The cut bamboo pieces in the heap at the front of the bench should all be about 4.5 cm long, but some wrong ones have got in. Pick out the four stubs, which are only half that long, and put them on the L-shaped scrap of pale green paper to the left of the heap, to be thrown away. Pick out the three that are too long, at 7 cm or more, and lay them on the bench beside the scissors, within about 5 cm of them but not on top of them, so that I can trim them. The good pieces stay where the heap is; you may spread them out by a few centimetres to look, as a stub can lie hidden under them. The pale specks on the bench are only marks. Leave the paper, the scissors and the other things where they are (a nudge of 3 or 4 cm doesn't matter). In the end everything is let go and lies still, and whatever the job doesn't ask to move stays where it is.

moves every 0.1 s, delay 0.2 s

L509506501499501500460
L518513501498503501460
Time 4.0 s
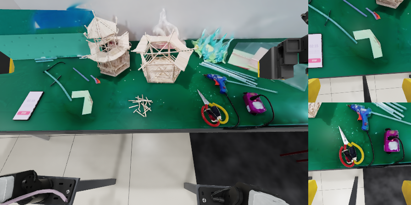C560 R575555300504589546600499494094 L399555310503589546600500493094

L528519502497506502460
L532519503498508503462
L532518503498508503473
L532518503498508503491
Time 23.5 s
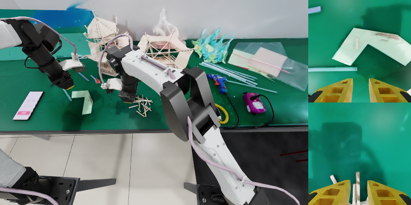C560 R469625328479598502508500600017 L406609337498600500565502424017

L500502500
L500502500
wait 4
R501504499
R502510498
R503510498
R501504499
R499498502
R499498501
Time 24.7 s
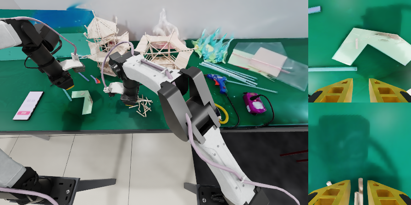C560 R470630328480598501508501600017 L406609337498600500565501424017

R500499501
R500500500
hold
hold
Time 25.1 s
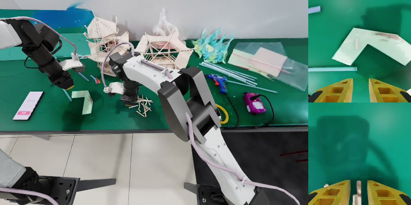C560 R470631328479598502508500600017 L406609337498600500565501424017

hold
hold
hold
hold
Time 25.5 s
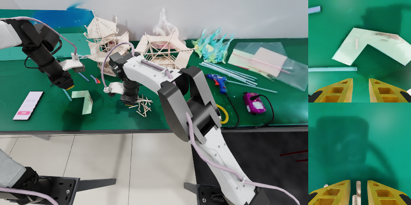C560 R469631328478598502508500600017 L406609337498600500565501424017

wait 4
R501500500500500499495
R501500500500500499495
R500500500500500499495
R500500500500500499495
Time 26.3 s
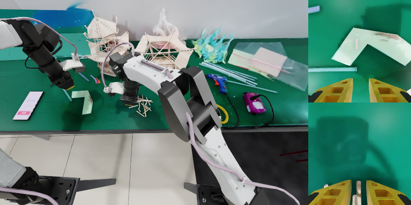C560 R469631328478598502508500600014 L406610337498600500565501424017

R500500501500500499495
R500499502500500500495
R500499503501500500495
R499499503
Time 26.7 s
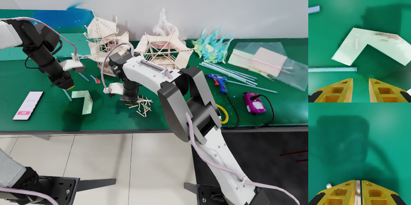C560 R470631327479598502508500600004 L406610337498600500565501424017

R499499503
R499499503
R498491504501500502508
R497483504502500503500
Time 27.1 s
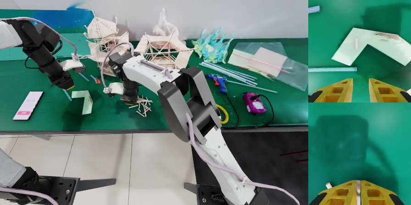C560 R470630328479598502508499600003 L406610337498600500565501424017

R496473504504500505500
R495464504506500506500
R495466504505500506500
R496471503504500505500
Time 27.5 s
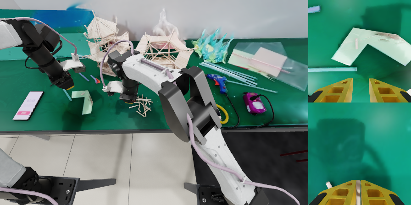C560 R469628328478598503508498600003 L406610337498600500565501424017

R497481502503500504500
R498486501502500503500
R498486500502500503500
R498486500502500503500
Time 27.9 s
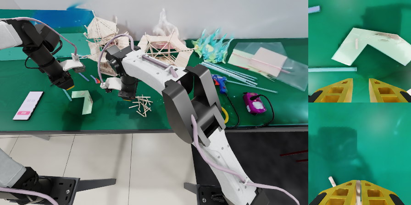C560 R468624329476597506508496600003 L406610337498600500565501424017

R498488500
R499493499
R501500498
R501505497
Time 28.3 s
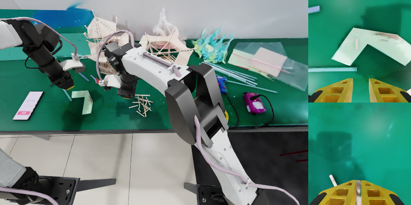C560 R468620330474596509508493599003 L406610337498600500565501424017

R500505498
R499503499
R500502499
R500502499
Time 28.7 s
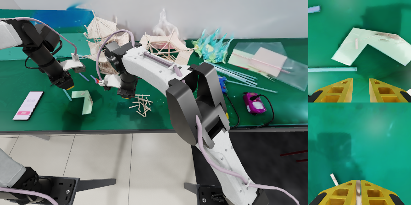C560 R468620329474596508508494599003 L406610337498600500565501424017

R500502499
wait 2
R511501500500501500500
R521501500499503500500
R534498499499505499500
